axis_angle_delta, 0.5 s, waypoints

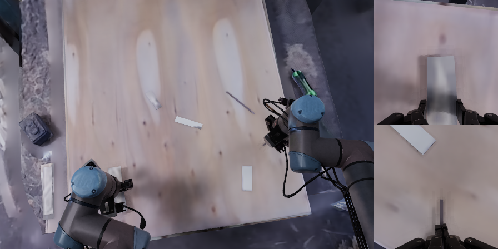R 584 -324 128, 0 0 -100, 86 51 0, 4. L 475 245 127, 0 1 -100, -9 100 1, 46. Camera 392 17 1141, 26 -4 -96, -14 -99 0

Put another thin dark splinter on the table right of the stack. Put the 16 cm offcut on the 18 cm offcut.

right position: -0.8 -2.2 1.6; rotation: -0.21 -0.98 -0.03 0.1; gripper: 0.3
left position: 0.4 2.3 1.8; rotation: -0.84 -0.55 -0.02 0.1; gripper: 4.5
